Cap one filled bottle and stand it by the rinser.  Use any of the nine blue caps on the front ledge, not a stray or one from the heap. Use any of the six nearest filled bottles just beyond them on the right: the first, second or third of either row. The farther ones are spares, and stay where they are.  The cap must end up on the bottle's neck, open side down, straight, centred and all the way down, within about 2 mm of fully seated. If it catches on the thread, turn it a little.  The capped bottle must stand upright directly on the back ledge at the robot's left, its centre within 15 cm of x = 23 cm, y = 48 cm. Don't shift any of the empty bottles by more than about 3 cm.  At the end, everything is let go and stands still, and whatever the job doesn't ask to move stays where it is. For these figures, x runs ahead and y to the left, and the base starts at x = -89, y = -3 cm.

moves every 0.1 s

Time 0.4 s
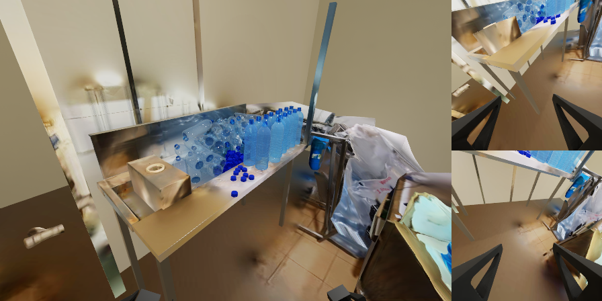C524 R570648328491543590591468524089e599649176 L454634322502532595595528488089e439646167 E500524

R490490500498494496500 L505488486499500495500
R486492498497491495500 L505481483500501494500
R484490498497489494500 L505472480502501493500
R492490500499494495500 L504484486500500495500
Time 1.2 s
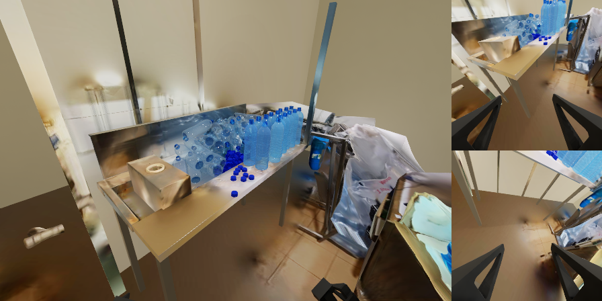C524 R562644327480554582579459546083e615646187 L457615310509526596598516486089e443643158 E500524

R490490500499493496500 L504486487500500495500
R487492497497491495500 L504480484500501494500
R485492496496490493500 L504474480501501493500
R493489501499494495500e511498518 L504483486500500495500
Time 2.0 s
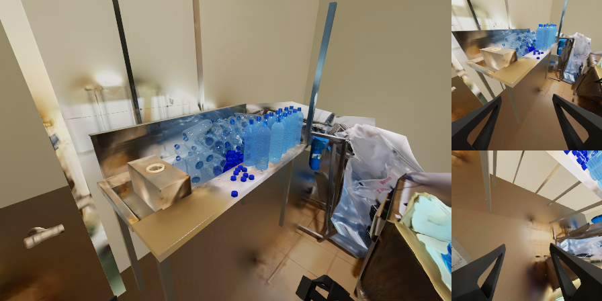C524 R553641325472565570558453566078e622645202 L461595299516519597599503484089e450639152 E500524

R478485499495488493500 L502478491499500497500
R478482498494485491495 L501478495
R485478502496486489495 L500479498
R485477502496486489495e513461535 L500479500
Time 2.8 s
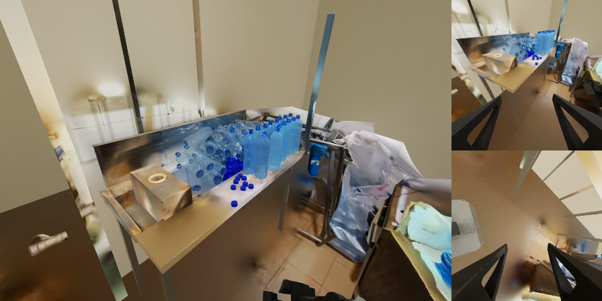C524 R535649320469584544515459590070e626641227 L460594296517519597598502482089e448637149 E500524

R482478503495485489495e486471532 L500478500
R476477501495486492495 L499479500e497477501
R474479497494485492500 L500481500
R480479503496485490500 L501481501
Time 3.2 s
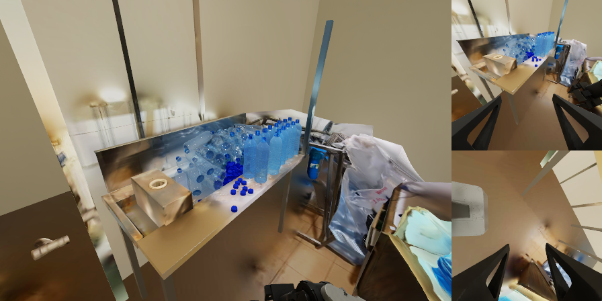C524 R527653320473592529489467594064e623640242 L460595297517520597599501483089e450637149 E500524

R481479504495485490500e485468537 L500478501
R478477501495485491495e483467536 L499478501
R476477500495486492495 L500478501
R477478500494486491500 L500479500
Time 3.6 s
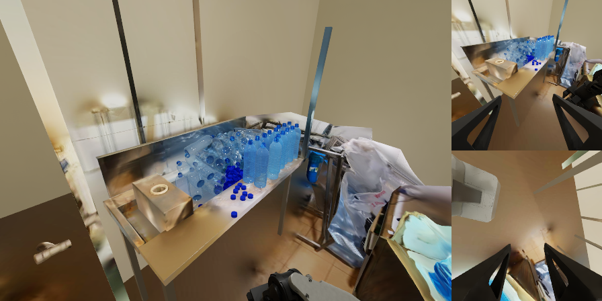C523 R521657320482597515465479592059e618637257 L460594298516519597599501483089e450636150 E500524

R478478502495486491500 L500480500
R477477502496485491500e488455546 L500480500
R477479499495485491496e490448548 L500480500
R479480500493484490493e490439553 L500480500
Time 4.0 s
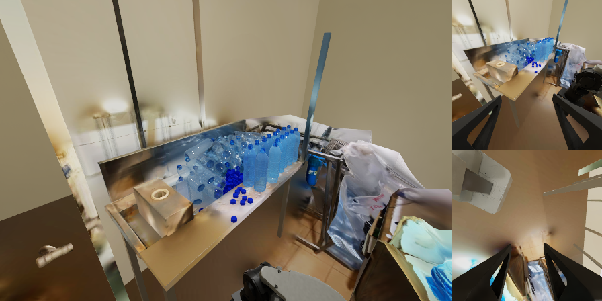C524 R518660318492600506446491584055e618631272 L466593296515519597599501485089e458635148 E500524

R478479503493483489495e485437562 L500480500
R482483503496488492500e490445548 L500481501
R488489502498492495500e495452534 L500480501
R495492502499496497500e500457521 L500478501
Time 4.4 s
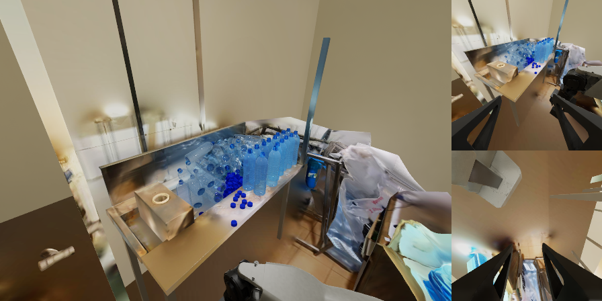C523 R507664316500600500435500576052e609623283 L459594295515520597599501485089e451636147 E500524

R500490504 L500479501
R501490503 L500478501
R500494498e504467504 L500478501
R499496494e504465506 L500478501
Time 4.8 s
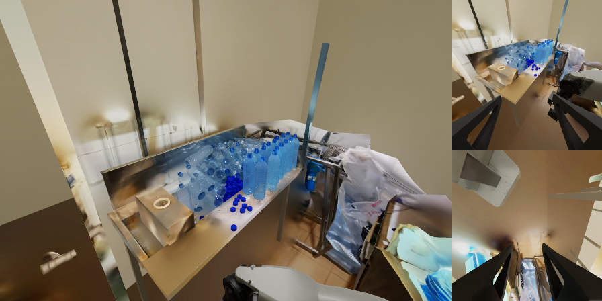C523 R505667318500600500434500575052e608616287 L458590296514520597599501485089e450632149 E500524

R502494495 L500478500
R499490506 L500479500
L500483501
R500504495e502476506 L500486501
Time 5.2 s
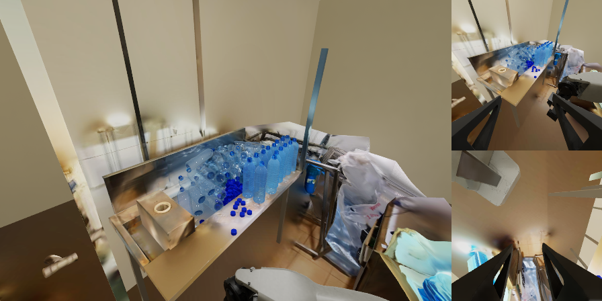C523 R507674318500600501436499577052e610619285 L460593295515520597599501484089e451635148 E500524

R500505495e502479507 L500492501e495487499
L500493500e495488499
R500497508 L501494500
L500493500
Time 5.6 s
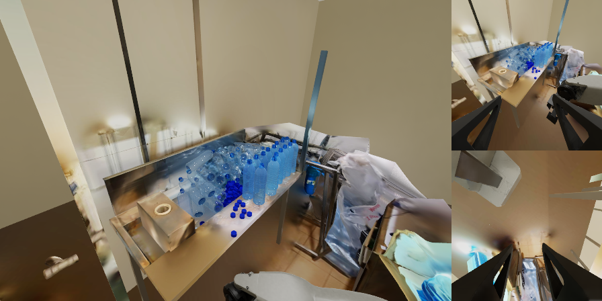C524 R507680318500600501437499577052e610620285 L460595296516520597599501483089e448637149 E500524

R500503496 L500492501
R499502497e500484504 L500492501
Re500486505 L500495500
R501497501
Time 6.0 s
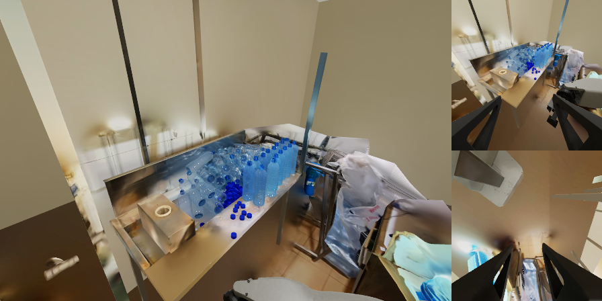C525 R509687316501600500436500577052e611622284 L461598295516520597599501483089e449640147 E500524

R499497503
hold
R500501498
hold
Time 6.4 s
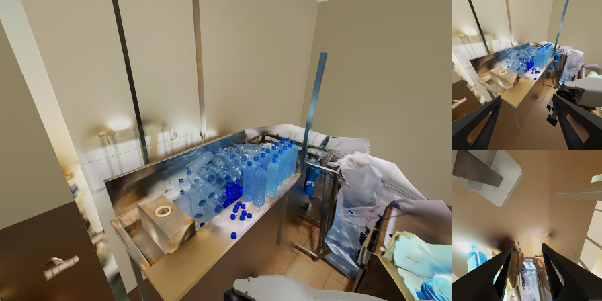C525 R509687316500600500436500577052e611622285 L461598295516520597599501483089e449640147 E500524

hold
R500498500
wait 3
R500498500 L500498500
R500498500 L500498500
R500498500 L500498500
R500498500 L500498500 B505500499
R500498500 L500498500 B510500499
R500497500 L500498500 B514500500
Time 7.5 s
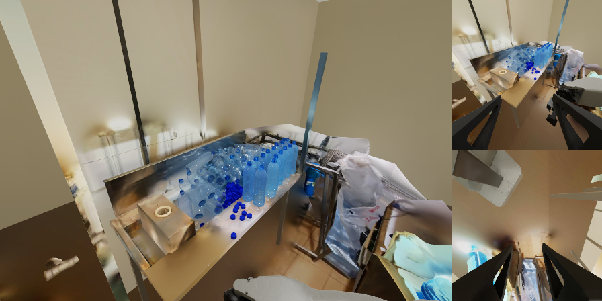C525 R509687317500600500436500577052e611622285 L461598295516520597599501483089e449640148 E500524

R500497501 L500497500 B518500500
R500497501 L500497500 B519500500
R500497501 L500498501 B520499500
R500498500 L500497501 B520499500
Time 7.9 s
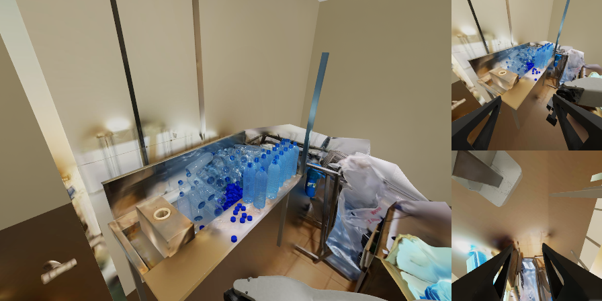C524 R510685318500600500437500577052e613620286 L462596297517520596598501483089e449638150 E500524

R500498500 L500497500 B520499500
R500498500 L500498500 B520499500
R500498500 L500498500 B520499500
R500498500 L500497500 B519499500
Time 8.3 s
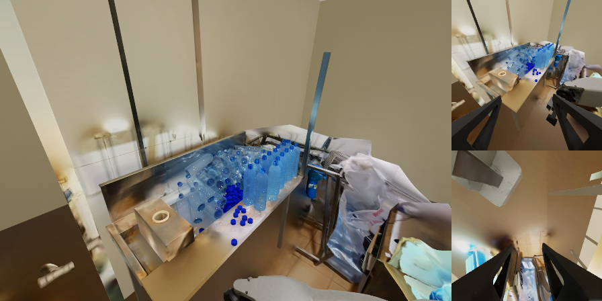C524 R508680322500600500436500577052e611615291 L460592301516520597599501483089e449633153 E500524

R500498500 L500497500 B519499500
R500498500 L500498500 B519499500
R500497500 L500498500 B520499500
R500497500 L500498500 B520499500
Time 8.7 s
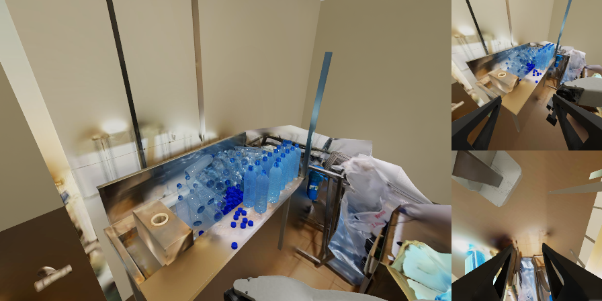C523 R510685318500600500436500577052e612620286 L461596296516520597599501483089e450638149 E500524

R500498500 L500497500 B520499500
R500498499 L500498500 B520499500
R500497500 L500498500 B520499500
R500497500 L500498500 B520498500
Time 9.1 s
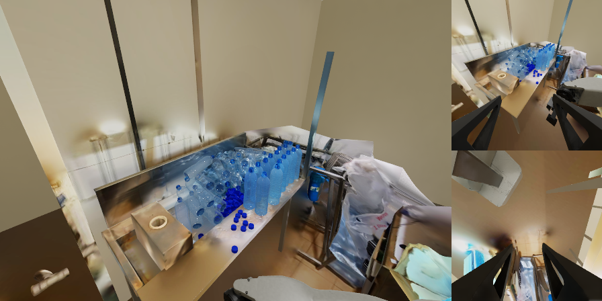C523 R512683316500600500437500578052e615618283 L464594295517520596598501482089e451636148 E500524

R500498499 L500497500 B520498500
R500498500 L500497500 B520498500
R500498500 L500498500 B520499500
R500497500 B519499500
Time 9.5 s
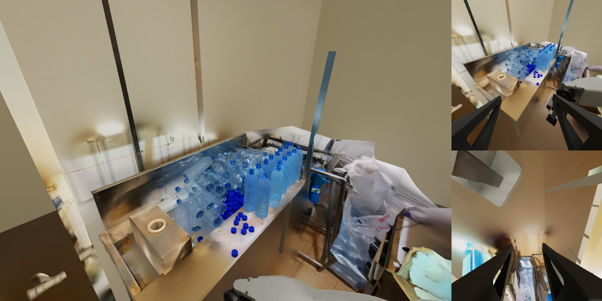C524 R511683318500600500435500576052e615618288 L464594296515520597599501484089e454636148 E500524

R500498499 L500498500 B519499500
R500498500 L500497500 B519499500
R500498500 L500497500 B520499500
R500498500 B520499500
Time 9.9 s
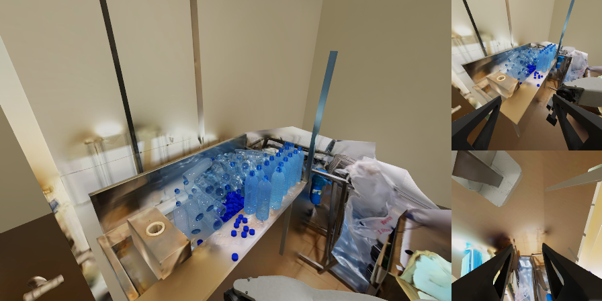C524 R508684318500600500436500577052e610619287 L460595297516520597599501483089e448637149 E500524

R500498500 B520499500
R500498500 B520498500
R499498500 B520498500
R500498500 B520498500
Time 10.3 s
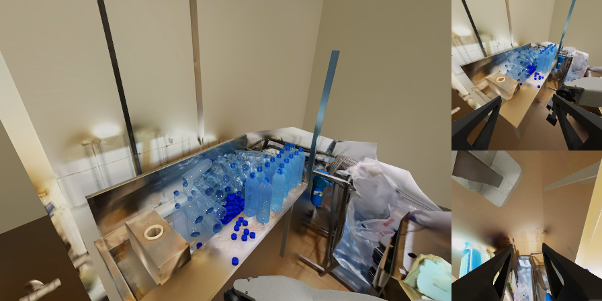C524 R508684320500600500436500577052e611619288 L460595298516520597599501483089e449637151 E500524

R500497500 B520499500
R500497500 B519499500
R500498500 B519499500
R500498500 B519499500
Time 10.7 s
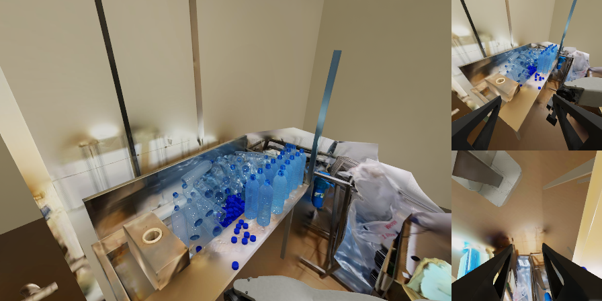C522 R509682320500600500436500577052e612617289 L461593299516520597599501483089e449635151 E500524

R500497500 B520499500
R500498500 L500498500 B520499500
B520499500
R500498500 L500498500 B520499500
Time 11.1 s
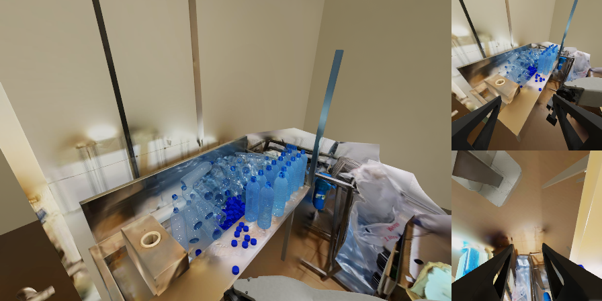C523 R508683318500600500437500577052e611618286 L460595297517520597599501483089e448636149 E500524

R500497500 L500498500 B520498500
R500497500 L500497500 B520498500
R500498500 L500498500 B520498500
R500498500 L500498500 B520499500
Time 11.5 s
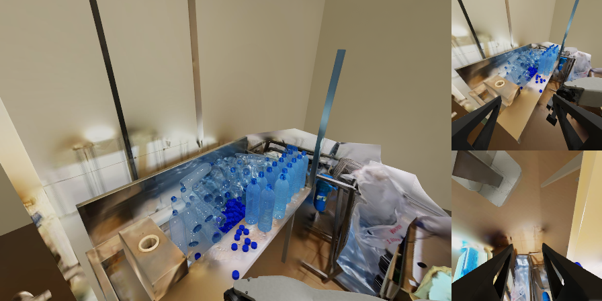C523 R506683319500600500436500577052e609618287 L458594297516520597599501484089e447636149 E500524

R500498500 L500498500 B519499500
R500497500 L500497500 B519499500
R500498500 L500498500 B519499500
R500498500 L500498500 B520499500
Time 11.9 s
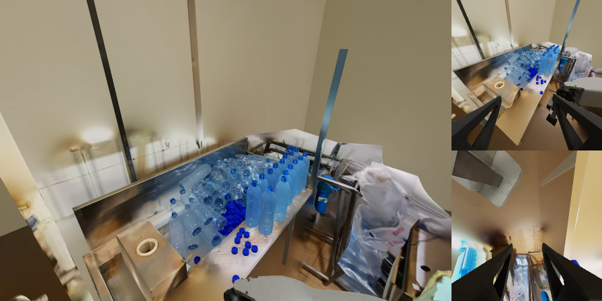C523 R508682320500600500435500576052e612617291 L461593298514520597599501485089e452635150 E500524

R500498500 L500498500 B520499500
R500498500 L500497500 B520499500
R500497500 L500497500 B520499500
R500498500 L500498500 B520498500
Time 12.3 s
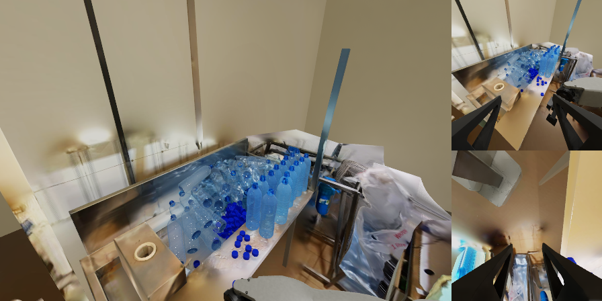C523 R505685317500600500436500577052e608620286 L457596296516520597599501483089e446638148 E500524

R500498500 L500498500 B520498500
R500497500 L500498500 B520498500
R500497500 L500498500 B520499500
R500498500 L500498500 B519499500
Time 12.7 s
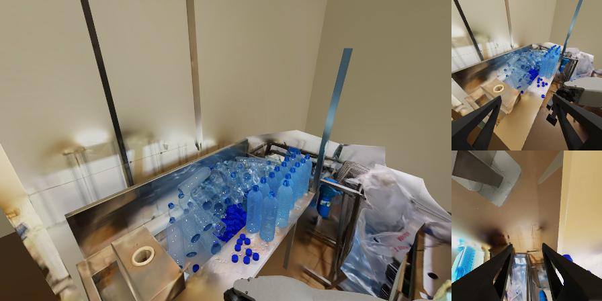C524 R508685317500600500436500577052e611620286 L460597296516520597599501484089e449638148 E500524

R500498500 L500498500 B519499500
R500498500 L500497500 B519499500
R500498500 L500497500 B520499500
R500498500 L500498500 B520499500
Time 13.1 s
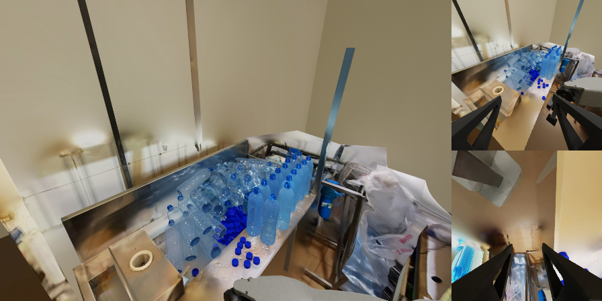C523 R509683321500600500436500577052e612618289 L461594300516520597599501483089e449636152 E500524

R500497500 L500498500 B520499500
R500497500 L500498500 B520499500
R500498500 L500497500 B520498500
L500498500 B520498500
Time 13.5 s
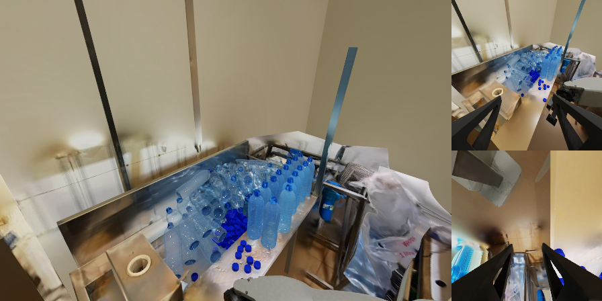C524 R504687317500600500435500576052e608622288 L457598295514520597599501485089e448640147 E500524

R500498500 L500498500 B520498500
R500498500 L500498500 B520499500
R500498500 L500497500 B519499500
R500498500 L500498500 B519499500
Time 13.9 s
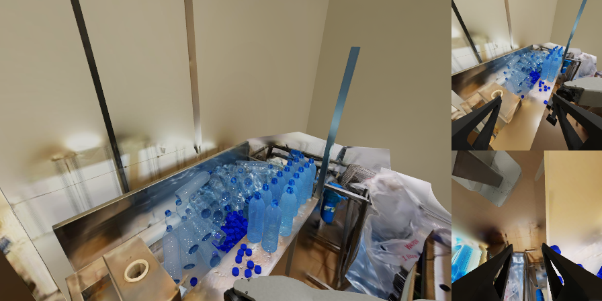C524 R509685316500600500436500577052e612620285 L461597294515520597599501484089e451638146 E500524

R500498500 L500498500 B519499500
R500498500 L500498500 B520499500
R500497500 L500498500 B520499500
R500497500 L500497500 B520499500
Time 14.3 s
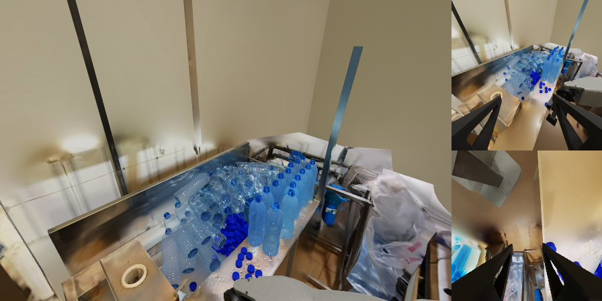C524 R508679317500600500436500577052e611614285 L460590295516520597599501483089e448632148 E500524

R500498500 L500497500 B520498500
R500498500 L500498500 B520498500
R500497500 B520498500
R500497500 L500498500 B520499500
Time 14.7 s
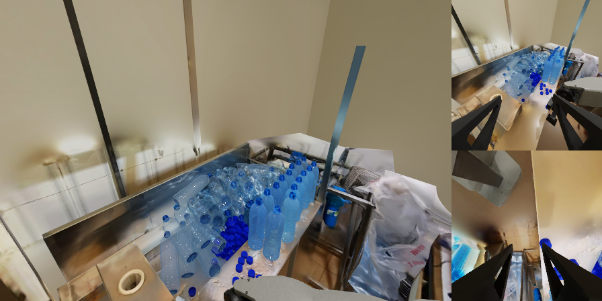C523 R509686319500600500436500577052e612621287 L461597297516520597599501483089e450639150 E500524

R500498500 L500497500 B520499500
R500498500 L500497500 B519499500
R500498500 L500498500 B519499500
R500498500 L500498500 B519499500
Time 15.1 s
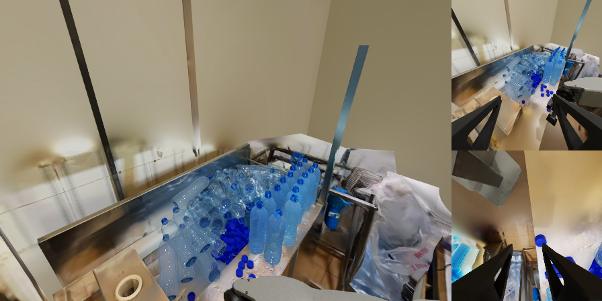C523 R508684318500600500436500577052e611619287 L460595297516520597599501483089e448637149 E500524

R500498500 L500498500 B520499500
R500497500 L500498500 B520499500
R500497500 L500497500 B520499500
R500498500 L500498500 B520498500
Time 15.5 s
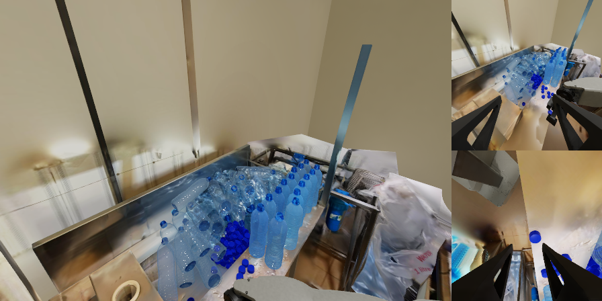C523 R509683318500600500436500577052e612618288 L461594296515520597599501484089e451636149 E500524

L500498500 B520498500
R500498500 B520498500
R500497500 L500497500 B520499500
R500497500 L500497500 B520499500
